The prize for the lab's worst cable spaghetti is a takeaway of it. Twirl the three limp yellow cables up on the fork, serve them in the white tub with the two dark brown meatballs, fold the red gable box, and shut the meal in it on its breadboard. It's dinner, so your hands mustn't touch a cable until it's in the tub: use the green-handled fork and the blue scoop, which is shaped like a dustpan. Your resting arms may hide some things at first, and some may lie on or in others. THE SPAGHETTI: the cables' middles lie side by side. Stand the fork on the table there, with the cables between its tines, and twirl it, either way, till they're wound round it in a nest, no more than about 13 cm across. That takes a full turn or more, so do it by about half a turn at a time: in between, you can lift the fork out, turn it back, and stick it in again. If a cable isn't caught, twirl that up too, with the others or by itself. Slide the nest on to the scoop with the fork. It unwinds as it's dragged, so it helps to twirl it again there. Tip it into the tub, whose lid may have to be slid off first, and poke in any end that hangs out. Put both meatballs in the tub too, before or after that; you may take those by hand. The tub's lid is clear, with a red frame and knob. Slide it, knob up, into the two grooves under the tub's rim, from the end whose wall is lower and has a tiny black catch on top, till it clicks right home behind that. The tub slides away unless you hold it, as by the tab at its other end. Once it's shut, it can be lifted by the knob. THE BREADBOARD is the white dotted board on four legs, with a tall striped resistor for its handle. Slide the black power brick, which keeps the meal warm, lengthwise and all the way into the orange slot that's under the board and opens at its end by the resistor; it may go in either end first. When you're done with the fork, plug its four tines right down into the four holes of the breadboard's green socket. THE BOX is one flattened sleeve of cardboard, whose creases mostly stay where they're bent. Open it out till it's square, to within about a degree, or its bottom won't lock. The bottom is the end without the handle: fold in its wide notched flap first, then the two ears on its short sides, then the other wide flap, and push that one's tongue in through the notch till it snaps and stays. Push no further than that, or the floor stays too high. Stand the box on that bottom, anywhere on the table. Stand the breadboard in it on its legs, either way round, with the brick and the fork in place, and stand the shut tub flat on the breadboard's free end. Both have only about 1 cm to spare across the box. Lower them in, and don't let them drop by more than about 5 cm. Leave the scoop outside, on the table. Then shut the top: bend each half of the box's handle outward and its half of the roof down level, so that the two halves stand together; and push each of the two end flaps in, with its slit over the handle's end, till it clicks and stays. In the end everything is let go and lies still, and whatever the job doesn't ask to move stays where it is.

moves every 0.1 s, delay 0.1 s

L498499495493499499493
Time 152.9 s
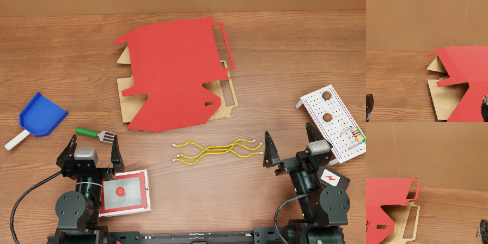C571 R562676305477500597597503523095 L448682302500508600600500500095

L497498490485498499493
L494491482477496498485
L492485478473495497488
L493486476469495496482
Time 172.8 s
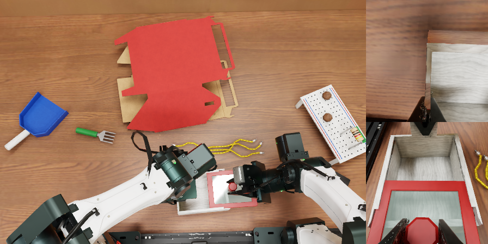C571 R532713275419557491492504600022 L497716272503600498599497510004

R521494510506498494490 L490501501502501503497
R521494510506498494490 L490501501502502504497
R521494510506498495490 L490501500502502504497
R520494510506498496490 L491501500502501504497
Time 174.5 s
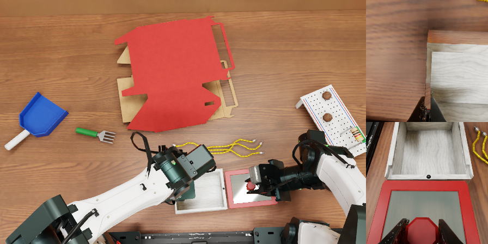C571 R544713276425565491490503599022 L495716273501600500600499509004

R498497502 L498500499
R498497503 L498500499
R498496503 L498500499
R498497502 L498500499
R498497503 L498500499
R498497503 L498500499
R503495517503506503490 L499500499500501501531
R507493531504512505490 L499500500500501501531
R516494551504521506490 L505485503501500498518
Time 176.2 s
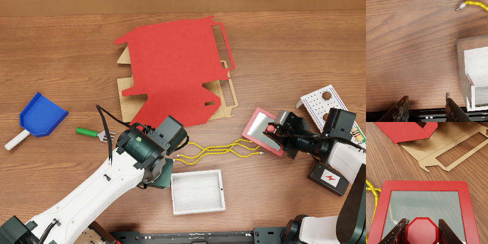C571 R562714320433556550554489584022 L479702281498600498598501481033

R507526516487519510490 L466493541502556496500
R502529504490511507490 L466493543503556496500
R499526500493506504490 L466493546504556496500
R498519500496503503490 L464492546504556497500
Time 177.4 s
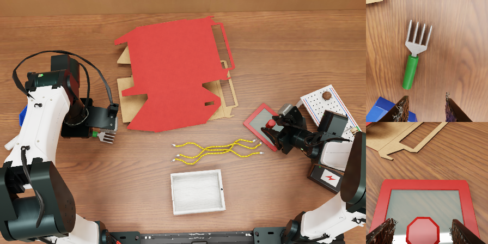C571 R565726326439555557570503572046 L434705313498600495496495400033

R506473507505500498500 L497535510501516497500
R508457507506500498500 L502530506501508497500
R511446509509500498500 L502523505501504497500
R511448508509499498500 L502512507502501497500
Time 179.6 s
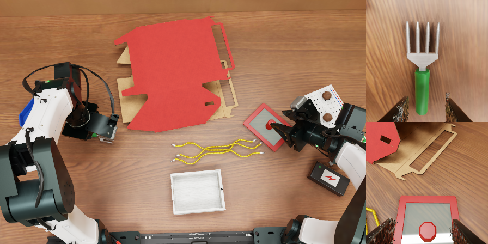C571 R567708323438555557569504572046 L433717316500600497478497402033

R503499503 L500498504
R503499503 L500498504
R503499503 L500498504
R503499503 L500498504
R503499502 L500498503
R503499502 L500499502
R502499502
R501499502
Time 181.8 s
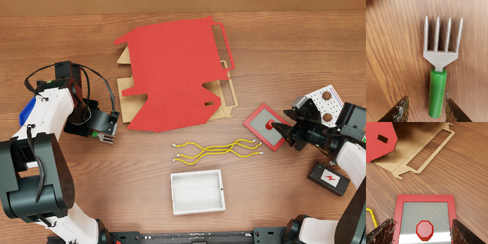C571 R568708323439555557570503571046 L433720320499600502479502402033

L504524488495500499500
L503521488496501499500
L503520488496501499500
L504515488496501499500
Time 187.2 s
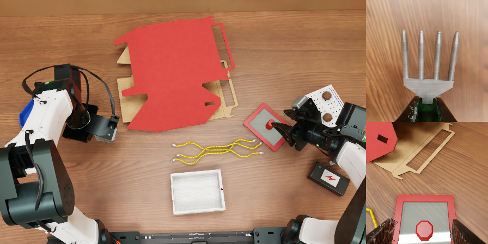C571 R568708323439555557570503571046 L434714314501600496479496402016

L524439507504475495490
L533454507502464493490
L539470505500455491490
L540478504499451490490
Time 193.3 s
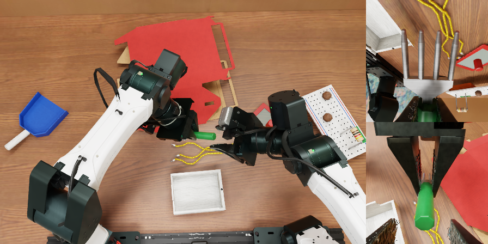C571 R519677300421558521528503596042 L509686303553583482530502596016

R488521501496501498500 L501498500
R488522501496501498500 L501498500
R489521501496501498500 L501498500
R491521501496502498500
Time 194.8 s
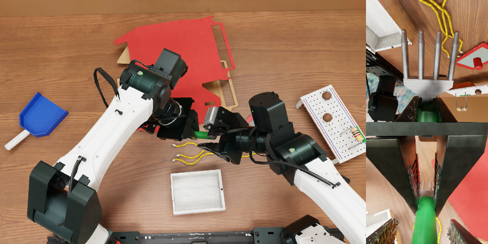C571 R512682302422558521529504596042 L510685303554582482530501595016

R499496502
R499496501
R499496501
R499496502
R499496502
R499496502
R499496502
R499496501
R499496501
R498494502503500501500
R498493502503500501500
R499494502
R499495502
R499498501
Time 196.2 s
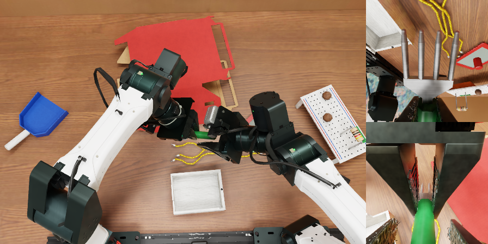C571 R512681302421557522529503596042 L510685303554582482530501595016

R500499500500500500500
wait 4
R500500500500500500460
R500500500500500500460
R500500499500500500484
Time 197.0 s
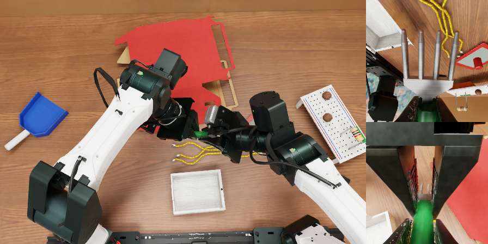C571 R512681302421557522529502596016 L510685303554582482530501595016

R500500499500500500485
R500500499500500500485
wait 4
L500500500500499500524
L500500500500499500524
L500500500500500500518
hold
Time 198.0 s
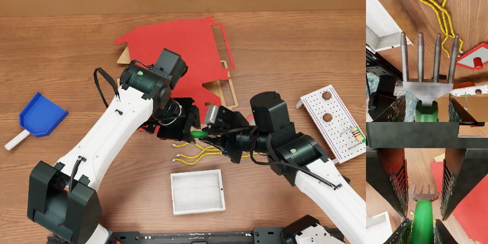C571 R512681302421557523529502596016 L510685303554582482530501595039

R500502500
R500502500
R500502500
R500502500
R500502500 L492491503
R500502500 L484482506
R500502500 L465477507507504499500
R500502500 L448478508514508498500
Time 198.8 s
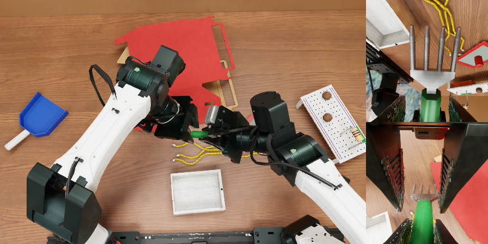C571 R512681302421557523529502596016 L507682303553582481530502595039

R511493501500500501490 L435492504523515495500
R522483502502501502490 L429507500530521494500
R524483506494511502490 L426521494532526495500
R519484507487520502490 L428524494534529495500
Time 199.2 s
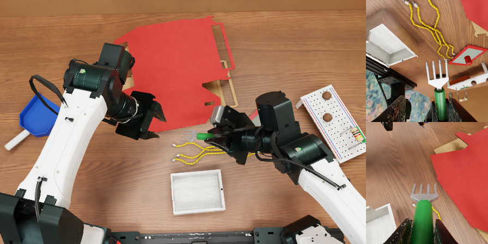C571 R517681302423559522532506594016 L485678305556582494537481591039

R510498506476527500490 L430524495535531495500
R507509507470532498490 L432524495536533495500
R506512509468535498490 L433524495537534497500
R505513508467537498490 L434524495538534498500
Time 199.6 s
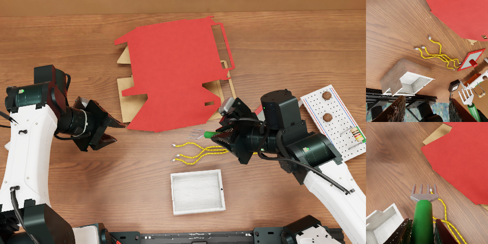C571 R520682302431568525557530577016 L456685305560579511555449566039

R506511509468539498490 L432523497539533503500
R506509509469540499490 L430521499541532506500
R507510509471541498490 L430519499542531510500
R506510508472541498490 L429519500542530513500
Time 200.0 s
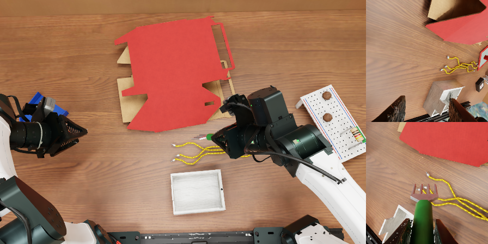C571 R522686302442578523578546542016 L434691304561576523568435533039

R506510508474542497490 L428518500543528516500
R506510509475544497490 L428519500543526519500
R507511509477545496490 L427520501543524521500
R507511509479546495490 L428519501543523522500
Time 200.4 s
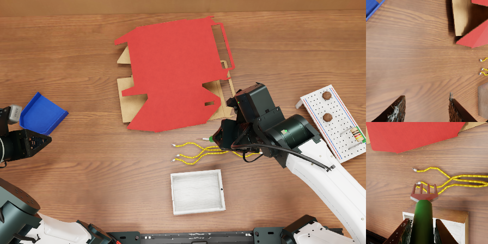C571 R523690303456588518588546488017 L406698303555572543583445487039

R507511508481547494490 L429519501543522522500
R507511509483548493490 L430518501544520523500
R508512509485548492490 L439520502540518521500
R508512509486549491490 L448521502536515519500
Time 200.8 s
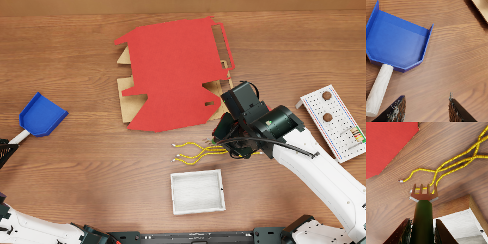C571 R524695303471595514575531442017 L381705302548563561586476456039

R509512508487548490490 L469525502526511513500
R508511509488548489490 L484529501518507508500
R507510509490543490490 L496529500510504503500
R506509508492538491490 L502528498506502499500
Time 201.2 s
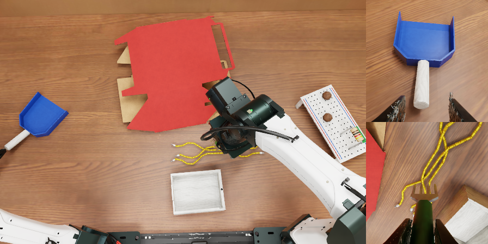C571 R526698304488599507544512411017 L374713303548555568583496444039

R506506507495530493490 L503520496503500497500
R505505506497523494490 L504515496502499496500
R504503505499514496490 L501508498501499498500
R503502505501508496490 L498503500501498499500
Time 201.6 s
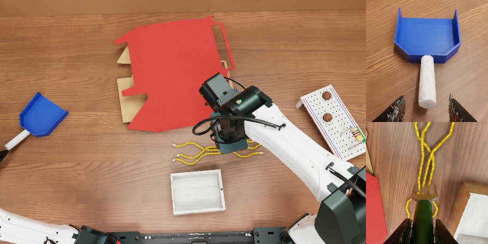C571 R526700304494600503522505403017 L373715304549554568582499443039

R504502502501504497490 L499503500
R506504500500502497490 L500503500
R506504500500501497490 L500503499501499497500
R505504500500501497490 L501503499501499497500
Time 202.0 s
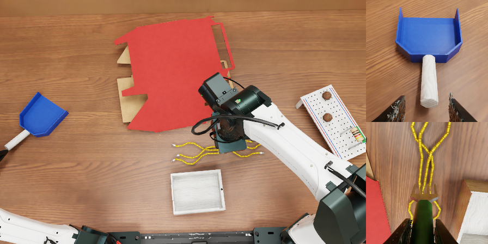C571 R526700305494600503517504402017 L373716304548555569582500443039

R505504500500501497490 L500503499
R505504500500500497490 L501504499501499498500
R506504500500500497490 L501504499501499497500
R506504500500500497490 L501503499501499497500
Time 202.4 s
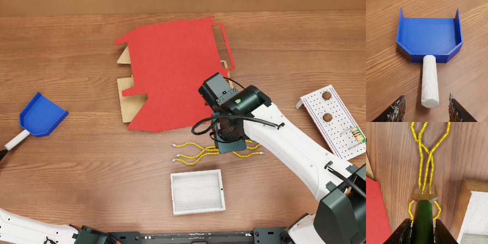C571 R526700305494600503517504402017 L373715304548555569582500443039

R505504500500500497490 L501503499501499497500
R505504500500500497490 L501504499
R505504500500500497490 L501504499
R505504500500500497490 L501503499
R505504500500500497490 L501504499
R505504500500500497490 L501504499
R505504499 L501504499
R504504499 L501504499
R503504498 L501504499
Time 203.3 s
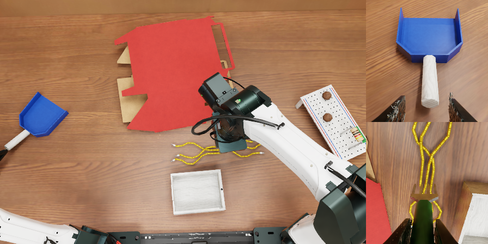C571 R527700305496600504517505402017 L373715304548554569582500443039

R503504498 L501504499
R503503498 L500504499
R503503498 L500502498
R503503498 L499501498
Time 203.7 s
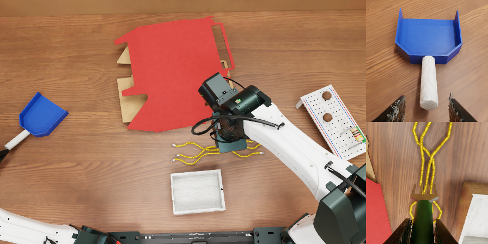C571 R527700305496600504517505402017 L373716304549553569582499443039

R503504498 L499500498
R502503498
R502503498
R502503498
R502503498
R503505498
R504506497498500498490
R503505498
R502503499
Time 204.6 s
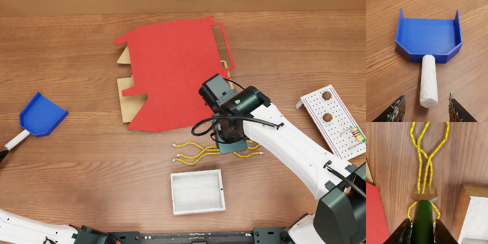C571 R528701304497600503517504402017 L373716304549553570582499443039

R501500500
R500499501500500500490
R499499501
R499498502
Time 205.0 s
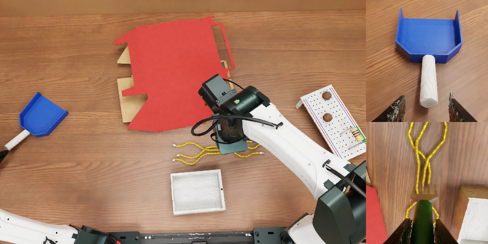C571 R528701304498600503517503401017 L373716304549553570582499443039

R499498502
R499499502
R499499502
R499498502
R499498502
R499499502
R499499502
R499498502
R499498502
R499499502
R499499502
R499503503500500500490
R498508504499501499490
R498511505498501499490
R498512505498501499490
R498506505
R498502505
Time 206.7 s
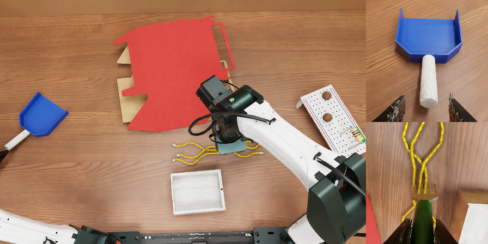C571 R528705304501600498517498401017 L373716304549553570582499443039

R498499505
R498499505
R497499505
R497499505
R497499505
R498499505
R498499505
R498499504
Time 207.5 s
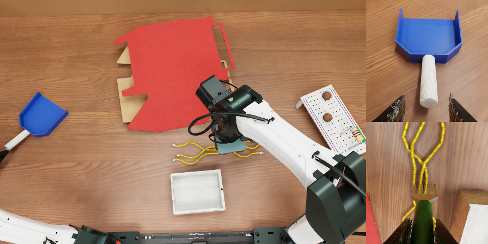C571 R528705304501600499517498401017 L373716304549553570582499443039

R498499503
R498499503
R498499503
R498499504
R498499504
R498499503
R498499502
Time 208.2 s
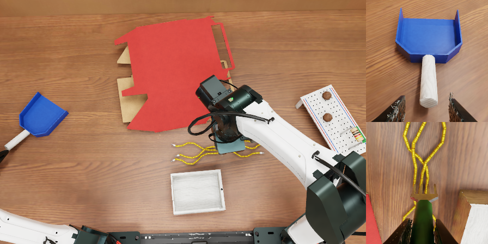C571 R528705304500600499517499401017 L373716304549553570582499443039

R498499502
R499499502
R499499502
R499499502
R499499502
R499499502
R499499502
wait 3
R499503501499500500490
R498506502
R498509502498500499490
R499509501
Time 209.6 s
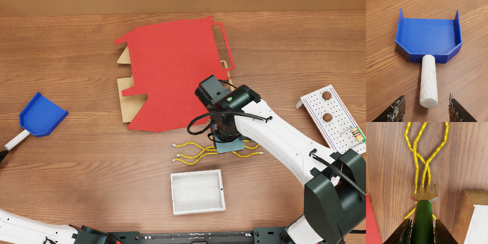C571 R528707305501600498517498401017 L373716304549553570582499443039

R499509501498500499490
R500510500497500498490
R500507499
R500506499
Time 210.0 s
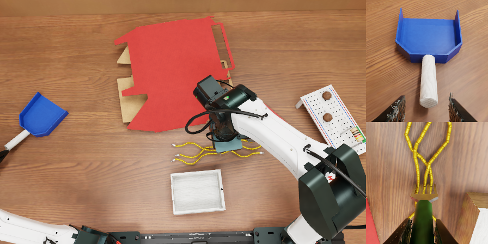C571 R527709306502600498517497401017 L373716304549553570582499443039

R500506499
R500506499
R500506499
R501506498
R501506498
R501506498
R501506498
R501506498
R501506498
R501506498
R501506498
R501504498499492500490
R501501498499484500490
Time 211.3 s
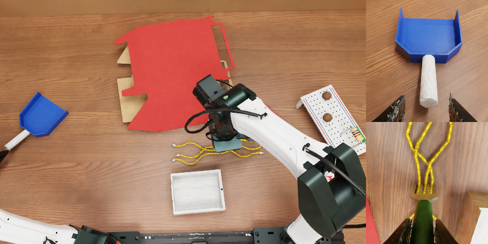C571 R527709306502600498517497402017 L373716304549553570582499443039

R501500498500470500490
R501498498500458501490
R500497497500449501490
R499497497500444502490
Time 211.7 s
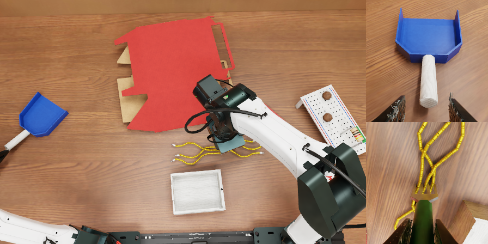C571 R528709306502600498542497409017 L373716304549553570582499443039

R499497496499441502490
R498497496499440502490
R497497495499439503490
R497497494498438503490
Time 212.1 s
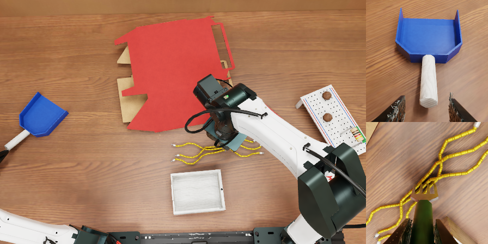C571 R528709307504600499582496443017 L373716304549553570582499443039

R496497493498438503490
R496497493498438503490
R497497493498438503490
R497497492497438502490
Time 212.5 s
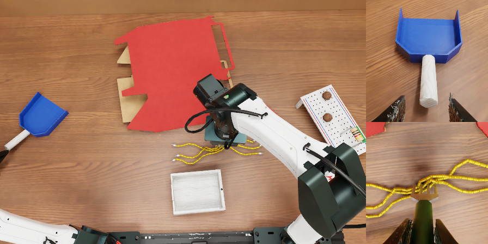C571 R528709307503600500600497505017 L373716304549553570582499443039

R497497492497438502490
R498497493498438502490
R498497493498438502490
R499498493498438502490
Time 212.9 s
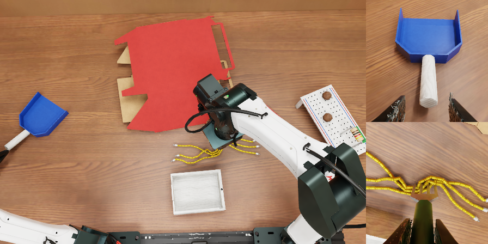C571 R528709307503600499585498552017 L373716304549553570582499443039

R499498493498438502490
R499498492498438502490
R499498492498438502490
R499498492498438502490
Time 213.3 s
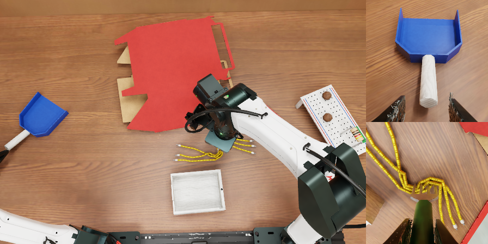C571 R528709307503600499542500591017 L373716304549553570582499443039

R499498493498438502490
R499498493498438502490
R499498493498438502490
R499497493498439502490
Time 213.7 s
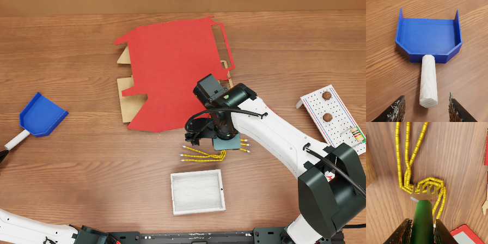C571 R528709307503600499486502599017 L373716304549553570582499443039

R499498493498441502490
R499497493498443502490
R499497493498450502490
R499498493498456502490
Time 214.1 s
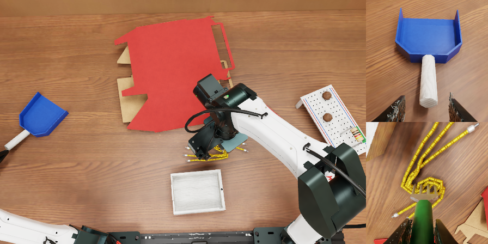C571 R528709307503600499437503577017 L373716304549553570582499443039

R499497493499465502490
R499498493499473502490
R501492491500482502490
R503486488501489503490
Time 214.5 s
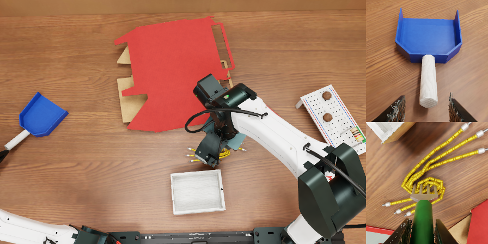C571 R528709307503600499416503554017 L373716304549553570582499443039

R503477487503493504490
R503470488505495506490
R503472489504496505490
R502478489503497504490
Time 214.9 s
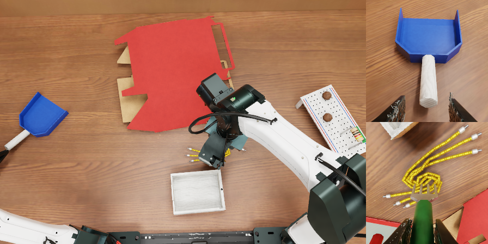C571 R528703307500600504413498549017 L373716304549553570582499443039

R501486490501497503490
R501490491500497502490
R501492491499505503490
R500493492499514503490
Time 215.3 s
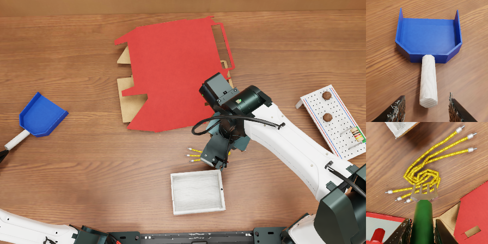C571 R528700306498600506413496549017 L373716304549553570582499443039

R500493492498530504490
R500493492498543505490
R500493492498558506490
R500493492497568507490
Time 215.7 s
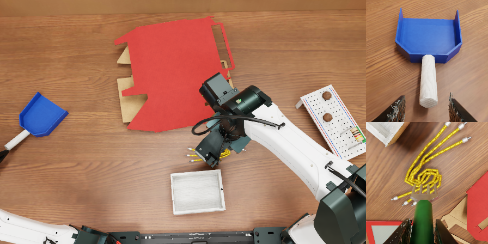C571 R528700306498600505436495576017 L373716304549553570582499443039

R500493492497574507490
R500493492497577507490
R500493492497578508490
R500493492497579508490
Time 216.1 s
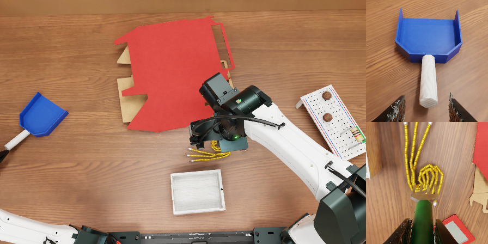C571 R529700306498600505494495600017 L373716304549553570582499443039

R500493492497580508490
R500493492497580508490
R500493492496580508490
R500493492496580508490
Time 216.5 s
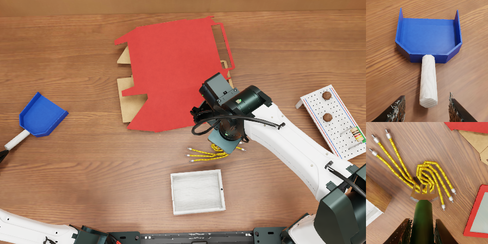C571 R529700306498600505566497575017 L373716304549553570582499443039

R499495493496578507490
R499497493496577506490
R499502494496570504490
R498507495495563503490
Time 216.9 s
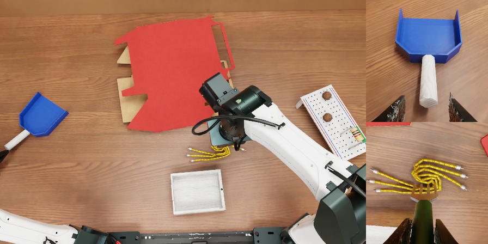C571 R529700306498600505600502500017 L373716304549553570582499443039

R498510495495553502490
R498510495495545501490
R497506496496534501490
R497505496497525502490
